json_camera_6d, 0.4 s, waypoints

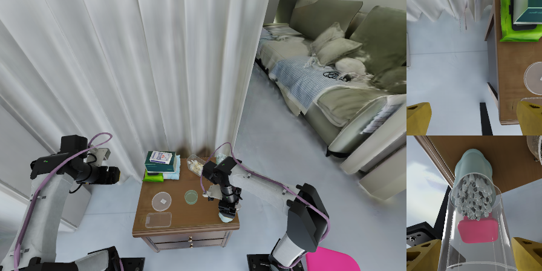R 119 292 696, 20 75 63, 34 -66 67, 59. L -381 160 653, -2 34 94, 100 0 3, 73. Camera 822, 2 -70 -71
{"right": {"position": [0.119, 0.292, 0.696], "rotation": [-0.918, -0.082, 0.388, 0.342, -0.661, 0.668], "gripper": 0.059}, "left": {"position": [-0.381, 0.160, 0.653], "rotation": [-0.011, -0.940, 0.341, 1.000, -0.002, 0.027], "gripper": 0.073}}

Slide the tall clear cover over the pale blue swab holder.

{"right": {"position": [0.108, 0.295, 0.704], "rotation": [-0.859, 0.059, 0.509, 0.349, -0.660, 0.666], "gripper": 0.045}, "left": {"position": [-0.381, 0.160, 0.653], "rotation": [-0.011, -0.940, 0.341, 1.000, -0.002, 0.027], "gripper": 0.073}}
